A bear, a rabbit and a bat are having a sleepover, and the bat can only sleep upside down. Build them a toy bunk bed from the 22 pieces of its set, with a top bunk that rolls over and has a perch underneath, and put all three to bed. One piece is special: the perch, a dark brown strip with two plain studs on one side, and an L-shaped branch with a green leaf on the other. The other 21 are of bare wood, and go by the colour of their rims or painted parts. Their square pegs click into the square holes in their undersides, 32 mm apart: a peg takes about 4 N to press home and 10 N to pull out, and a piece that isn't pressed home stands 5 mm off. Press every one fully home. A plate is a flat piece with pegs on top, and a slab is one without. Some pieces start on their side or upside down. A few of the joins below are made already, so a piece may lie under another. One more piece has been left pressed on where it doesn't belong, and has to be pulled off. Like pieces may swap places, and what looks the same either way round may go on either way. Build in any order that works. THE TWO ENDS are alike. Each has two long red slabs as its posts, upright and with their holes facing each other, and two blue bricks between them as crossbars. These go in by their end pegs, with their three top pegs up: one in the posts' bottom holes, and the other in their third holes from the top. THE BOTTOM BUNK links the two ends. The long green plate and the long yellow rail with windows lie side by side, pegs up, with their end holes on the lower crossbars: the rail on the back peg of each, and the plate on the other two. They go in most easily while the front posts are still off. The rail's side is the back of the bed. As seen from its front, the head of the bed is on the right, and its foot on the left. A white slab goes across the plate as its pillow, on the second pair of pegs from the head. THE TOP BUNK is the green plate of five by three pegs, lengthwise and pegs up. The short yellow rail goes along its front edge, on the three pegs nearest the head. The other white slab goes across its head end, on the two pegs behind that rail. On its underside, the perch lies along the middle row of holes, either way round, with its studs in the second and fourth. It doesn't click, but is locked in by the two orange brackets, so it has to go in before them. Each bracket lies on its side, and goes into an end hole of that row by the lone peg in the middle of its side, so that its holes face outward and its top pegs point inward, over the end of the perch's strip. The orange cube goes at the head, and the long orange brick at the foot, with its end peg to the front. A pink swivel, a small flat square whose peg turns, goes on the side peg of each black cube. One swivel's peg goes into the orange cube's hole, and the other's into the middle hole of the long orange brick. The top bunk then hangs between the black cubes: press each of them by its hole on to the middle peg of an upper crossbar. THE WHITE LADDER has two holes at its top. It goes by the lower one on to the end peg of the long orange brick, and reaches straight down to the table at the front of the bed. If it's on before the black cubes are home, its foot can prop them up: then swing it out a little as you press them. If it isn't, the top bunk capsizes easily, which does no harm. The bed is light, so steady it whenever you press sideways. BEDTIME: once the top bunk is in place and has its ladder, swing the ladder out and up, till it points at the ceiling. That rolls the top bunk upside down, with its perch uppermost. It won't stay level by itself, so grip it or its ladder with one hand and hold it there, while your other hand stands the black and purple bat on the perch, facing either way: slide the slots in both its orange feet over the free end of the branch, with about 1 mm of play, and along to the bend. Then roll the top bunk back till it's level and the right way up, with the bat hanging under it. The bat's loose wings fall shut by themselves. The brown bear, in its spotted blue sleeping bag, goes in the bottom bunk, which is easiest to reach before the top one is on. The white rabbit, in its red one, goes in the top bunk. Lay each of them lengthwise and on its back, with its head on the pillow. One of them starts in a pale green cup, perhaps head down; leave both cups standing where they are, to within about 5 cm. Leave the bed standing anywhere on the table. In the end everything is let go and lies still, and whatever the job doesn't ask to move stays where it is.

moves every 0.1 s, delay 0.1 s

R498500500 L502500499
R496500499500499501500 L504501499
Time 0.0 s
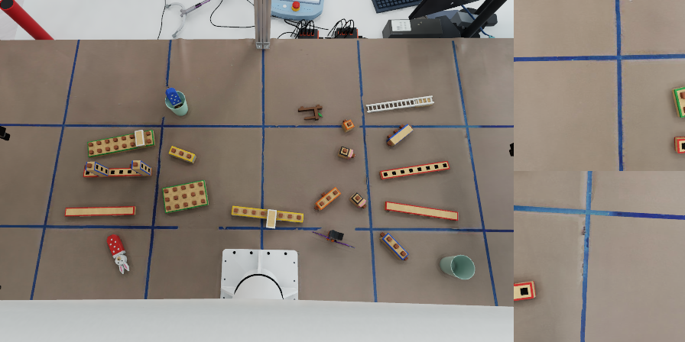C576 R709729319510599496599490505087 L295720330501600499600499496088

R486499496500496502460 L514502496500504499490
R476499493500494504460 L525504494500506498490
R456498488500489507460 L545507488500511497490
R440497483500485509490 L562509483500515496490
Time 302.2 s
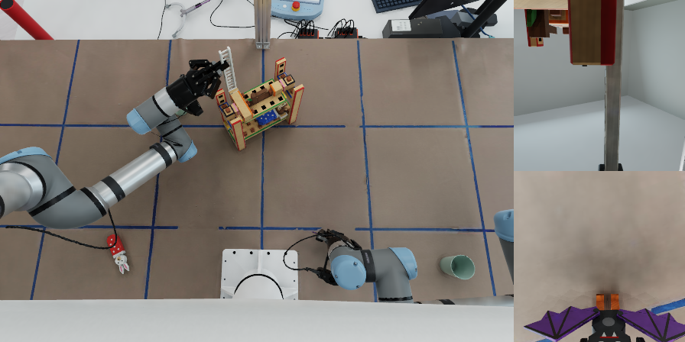C576 R566763258511594533406500533046 L480685373585475547451500587011

R502503501500500500460
R502502500500500500460
R502502500
R502500500500500500462
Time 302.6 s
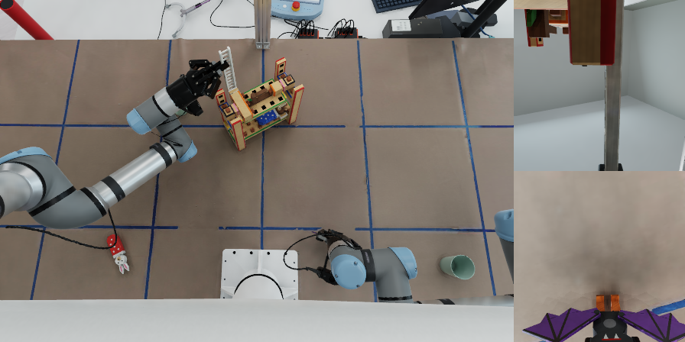C576 R566764258511594533406499533038 L480685373585475547451500587011

R502498500500500500462
R502488500500500500462
R502479500
R502471500
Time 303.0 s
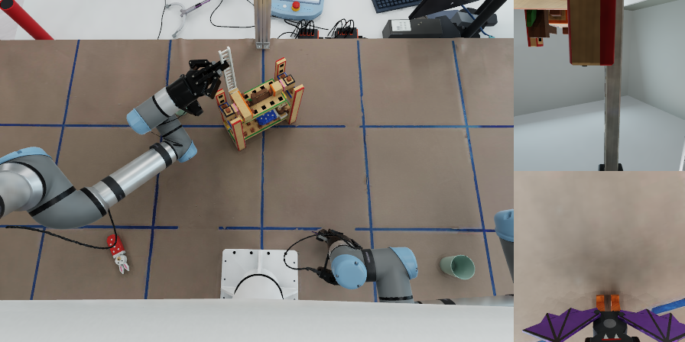C576 R566763258511594533406499533038 L480685373585475547451500587011

R502467500
R502472500
R502478500
R501486500
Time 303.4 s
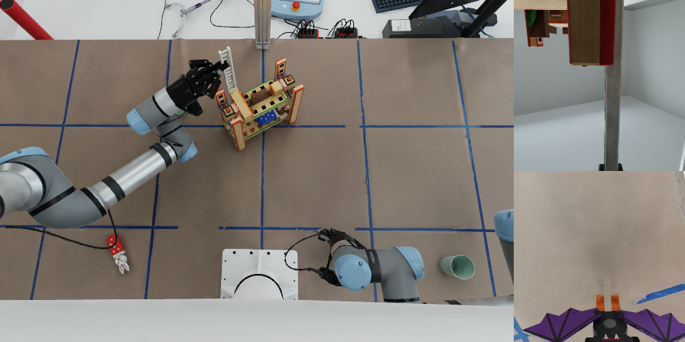C576 R566756258511594532406499533038 L480685373585475547451500587011

R501492500
R501496499
R500498499
hold
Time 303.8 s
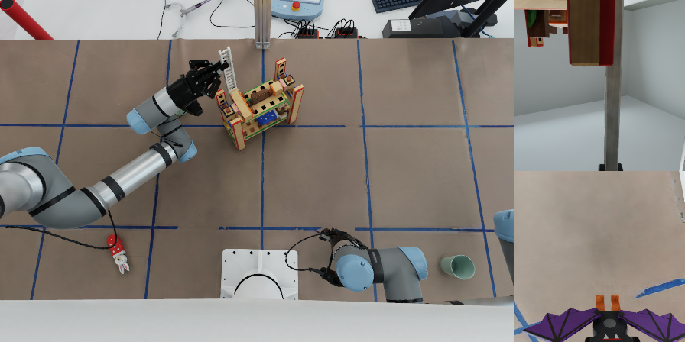C576 R567753258511594532406499533038 L480685373585475547451500587011

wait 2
R500499501
R500499503500499500490
R498494512500496501490
R496490521499492502490
R490481538499486503490
R485474552499481503490
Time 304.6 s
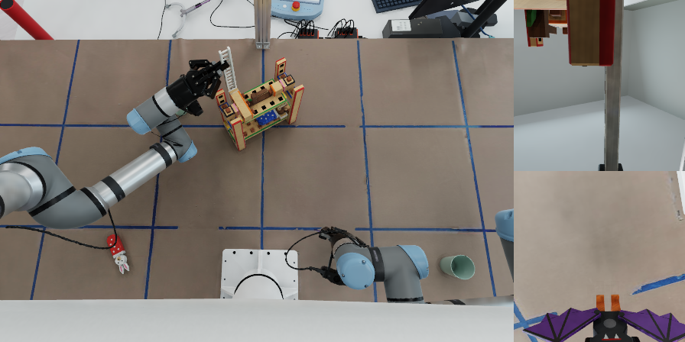C576 R566752260509594533405499530038 L480685373585475547451500587011

R478465566499477503490
R471457575499474503490
R465451581500472502490
R461448584500471501490
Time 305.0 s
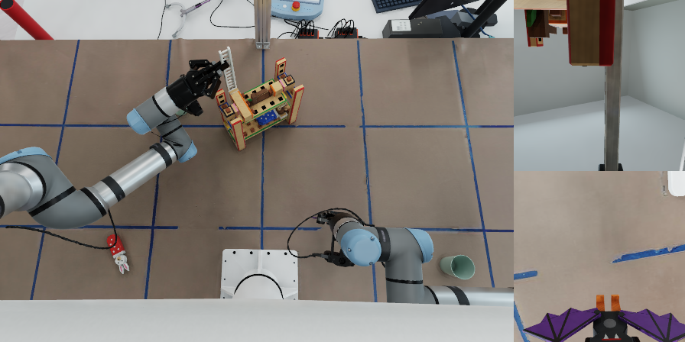C576 R561744275501595532401496513038 L480685373585475547451500587011

R458446585501471500490
R455444585501472500490
R454444585502473499490
R452443585502474499490
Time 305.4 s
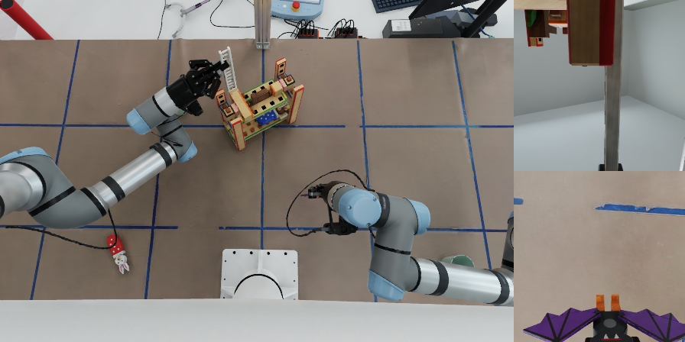C576 R551731295493595532401496489038 L480685373585475547451500587011

R451443585502475499490
R449443585502476499490
R449444586502478499490
R448445586502480499490
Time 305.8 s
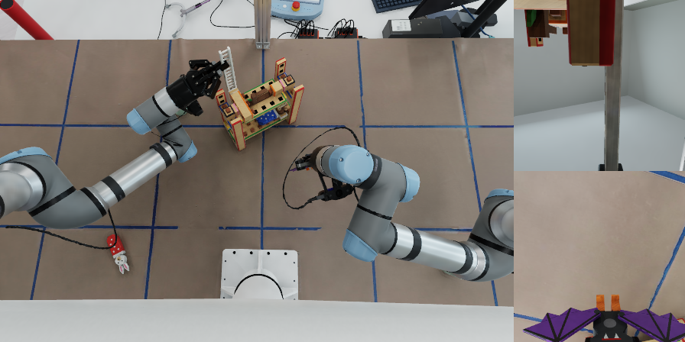C576 R539718315486594531405497469038 L480685373585475547451500587011

R448447588501483500490
R449449590501486500490
R452454594501491500490
R454459597501494500490
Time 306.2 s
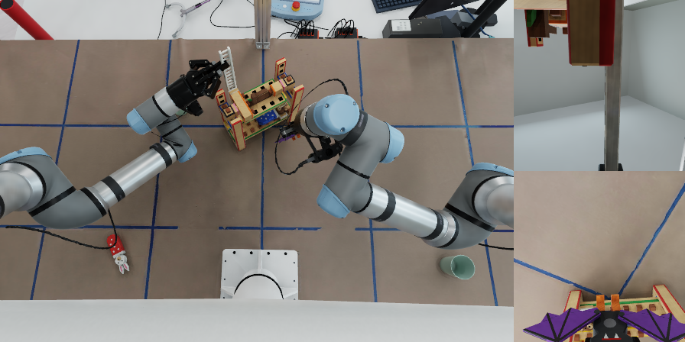C576 R527706336482594530411497455038 L480685373585475547451500587011

R463472597501497500490
R472484597
R485501585
R495515574
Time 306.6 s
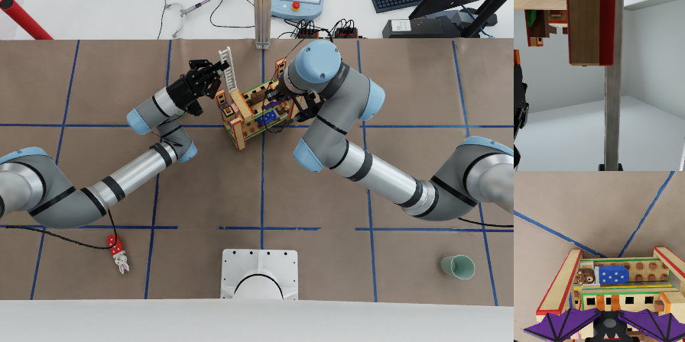C576 R517699359481594530412498452038 L480685373585475547451500587011

R497524552
R496528534
R492523517
R488516505
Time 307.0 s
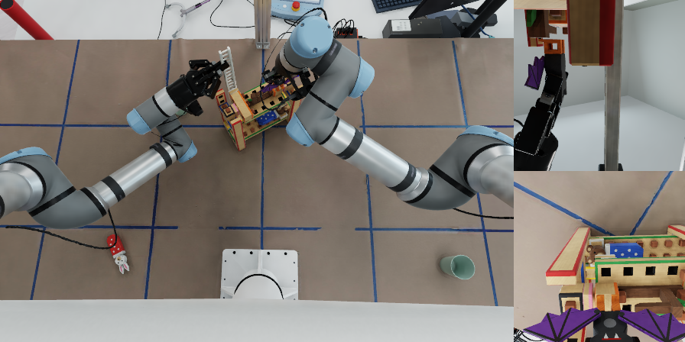C576 R516703373481594530413498452038 L480685373585475547451500587011

R487510499
R488506496
R492503497
R495502498
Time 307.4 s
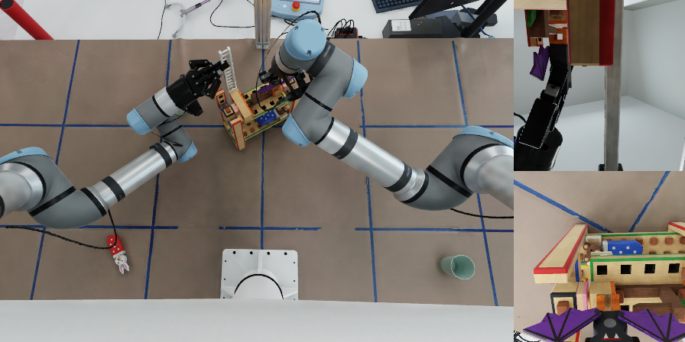C576 R513706374481594530413498452038 L480685373585475547451500587011

R497502499
R498501499
hold
hold
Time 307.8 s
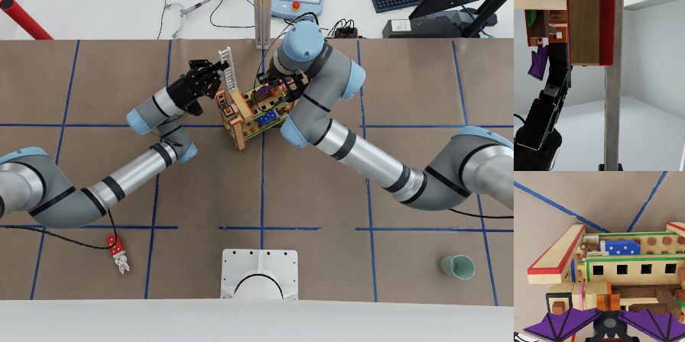C576 R512707373481594530413498452038 L480685373585475547451500587011

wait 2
R500501500
hold
R499502499
R497503499499500500490
R496503498
R495503498
R496502498
R497501498
R498501498
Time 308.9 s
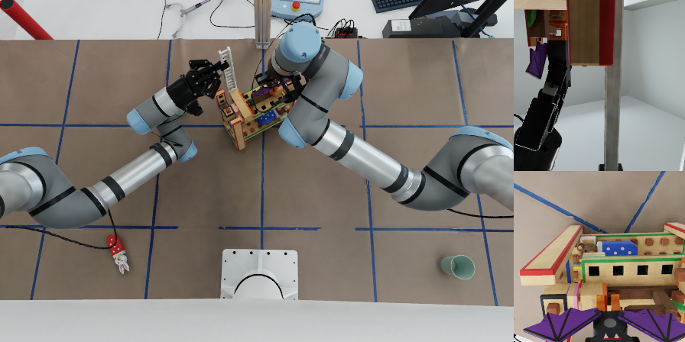C576 R511707372481594529413498452038 L480685373585475547451500587011

R498501499
R498501498
R497500498
R497500498
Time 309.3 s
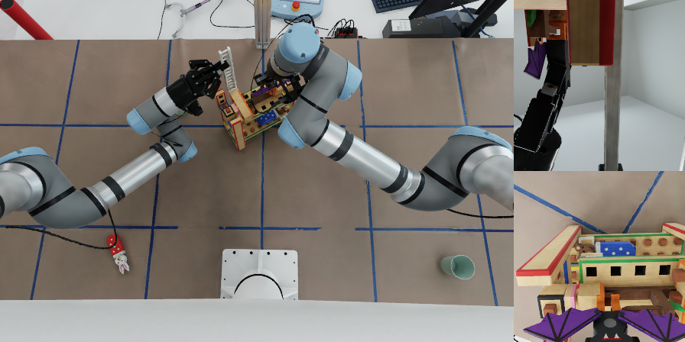C576 R510707372481594529413497451038 L480685373585475547451500587011

R496500498
R497500498
R497500499
hold
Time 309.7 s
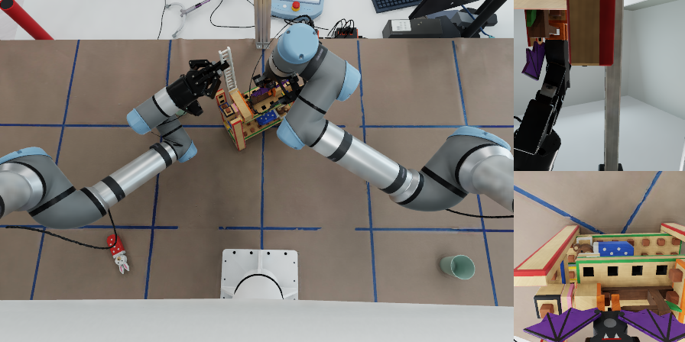C576 R509707372481594529413497451038 L480685373585475547451500587011

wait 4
R500500499
R499500499
R497500498
R495500497
R493500496
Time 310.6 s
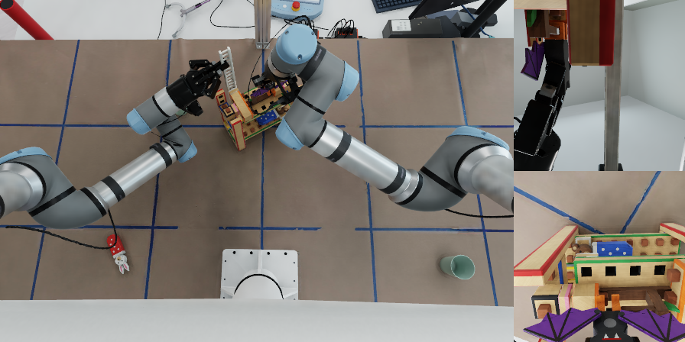C576 R509707371481594529413497452038 L480685373585475547451500587011

R491500495
R490500494
R489500493
R488500493
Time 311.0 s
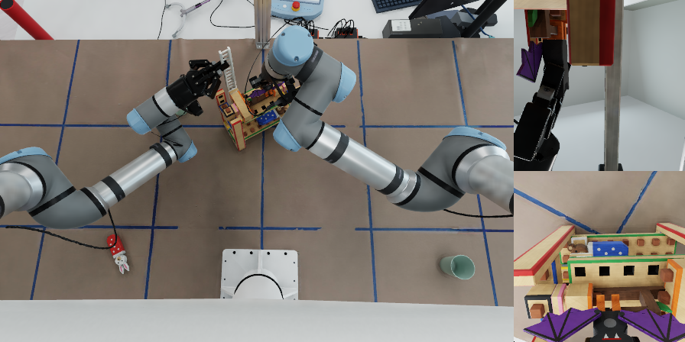C576 R507707370481594529413497452038 L480685373585475547451500587011

R488500493
R488500493
R488500493
R489500493
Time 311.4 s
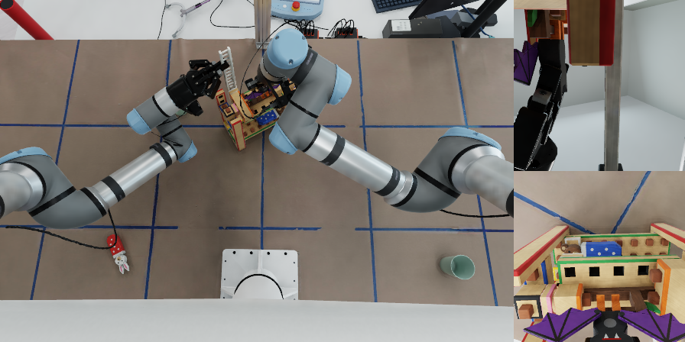C576 R504707369481594529413497452038 L480685373585475547451500587011

R490500494
R492500495
R494500496
R496500498
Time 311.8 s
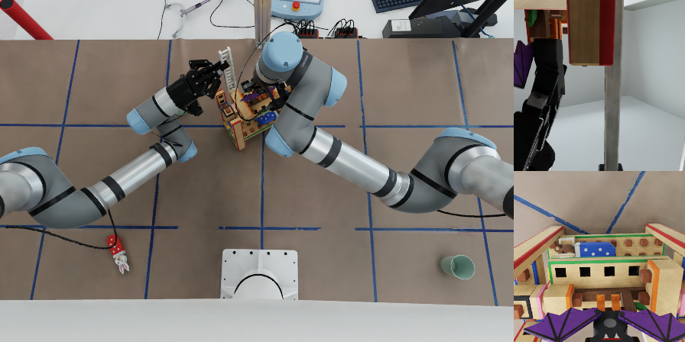C576 R501707367481594529413497452038 L480685373585475547451500587011

R497500499
hold
hold
hold
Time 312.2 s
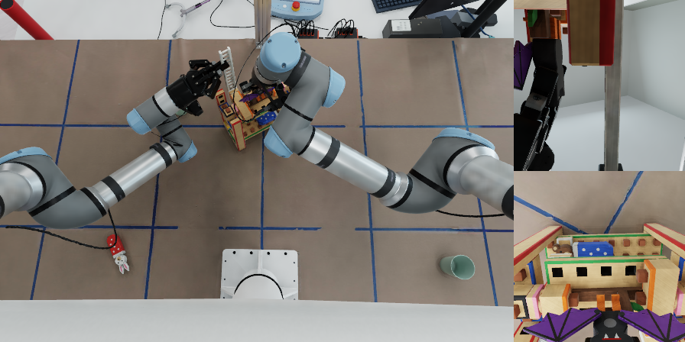C576 R501707367481594529413497452038 L480685373585475547451500587011

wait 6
R500500500500500500514
R500500500500500500507
R500500500500500500507
R500500500500500500507
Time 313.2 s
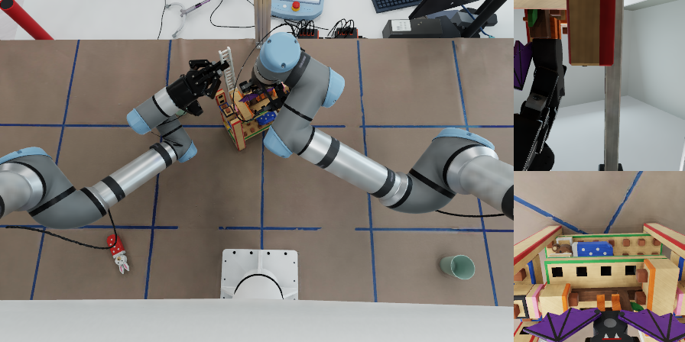C576 R500707367481594529413497452038 L480685373585475547451500587011

R500500500500500500506
hold
hold
hold
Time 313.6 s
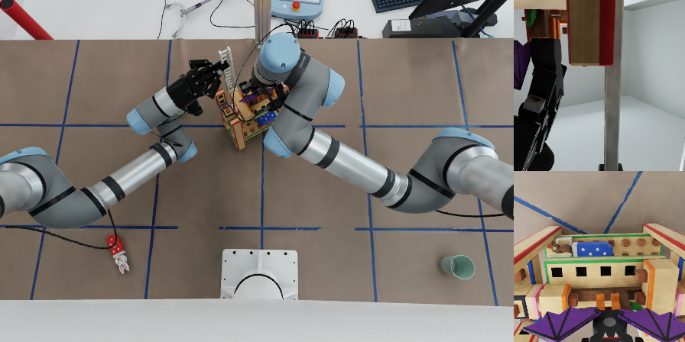C576 R500707367481594529413497452044 L480685373585475547451500587011

R501499500
R501498500
R503493497
R504488495
R506478491
R509471488
R514463483499501500500
R519457478499502500500
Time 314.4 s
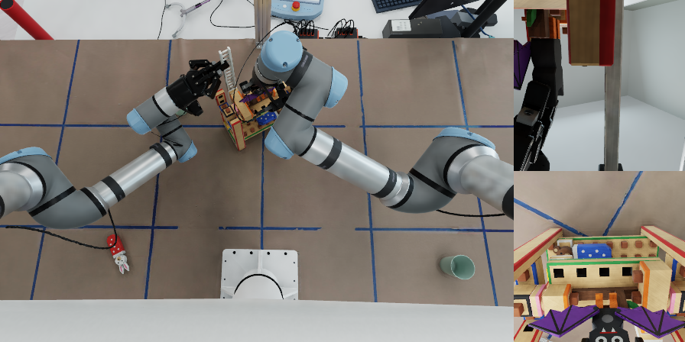C576 R501703364481594529413497452044 L480685373585475547451500587011

R533462470496508500500 L500499499501500500514
R546469463494513501500 L501499498502500500500
R563486456491520501500 L503497494506500502500
R576499452489525502500 L506495489509499504500
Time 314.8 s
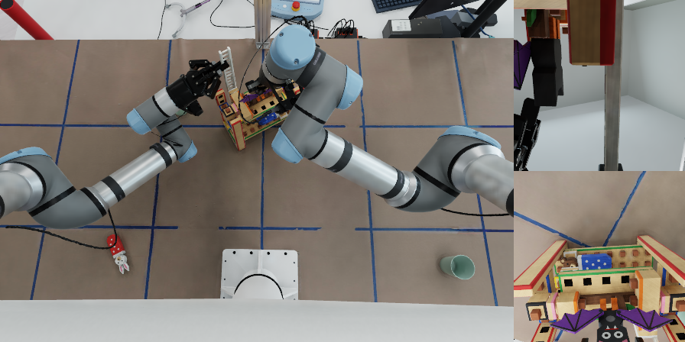C576 R508694358482595527410496456044 L480685373585475547451500587013

R585512449487529501500 L512492480516500508496
R590520448486531501500 L518490470521500511489
R593527448486532500500 L523491460528500516489
R594531448487533500500 L528492451533500519489
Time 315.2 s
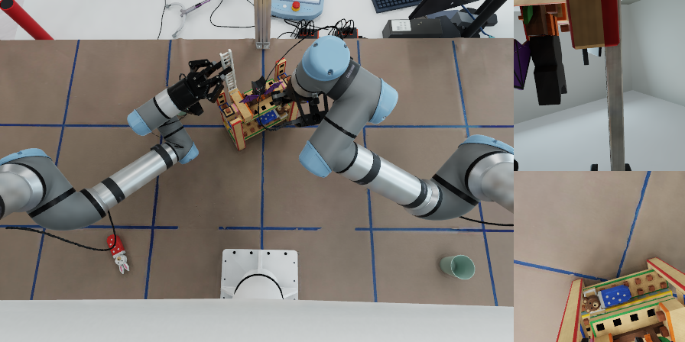C576 R526696345486597521403491478044 L483683369586474545451487586020

R594534449487533499500 L531497445537500521500
R594535449488534499500 L533501441539500523500
R594536450488534498500 L534508439541500523500
R594537450488534497500 L535514438542500524500
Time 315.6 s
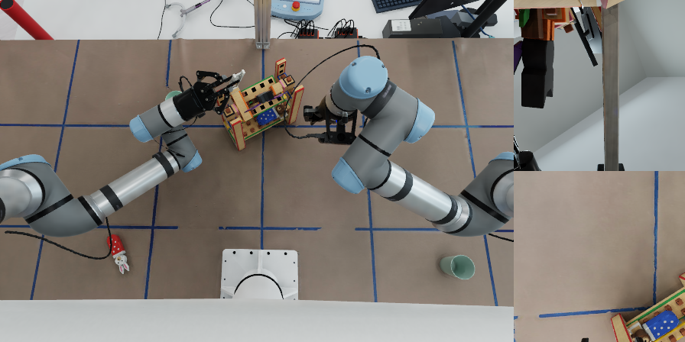C576 R549704333491599513401490506044 L490682357590477537456454577014

R590536452489533496500 L534522440542500524500
R585535454490532496500 L533528441542500524500
R572529461491528496500 L531535444542500524500
R560524468493524497500 L529540447542501524500
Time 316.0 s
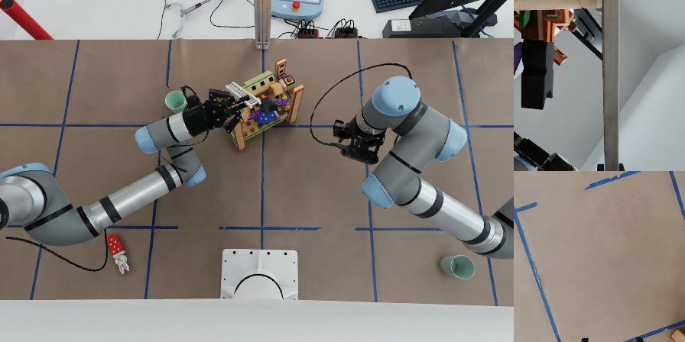C576 R570713321497600505406495534044 L498686342594483531468423555014

R543516477495517498500 L527547451542501525500
R529511485497512498500 L525552455542501525500
R517506491498507499500 L522557460542500525500
R510503495499504499500 L519561465542500524500
